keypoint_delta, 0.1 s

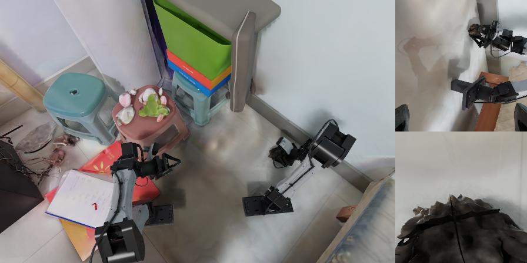R 410 1055 398, -50 80 32, 60 5 80, 67. L -117 832 267, 83 50 26, 49 -87 10, 86. Camera 1089, -2 89 46, 100 2 0

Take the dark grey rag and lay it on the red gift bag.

R502495504502499511495493505 L500500500498504500502496501
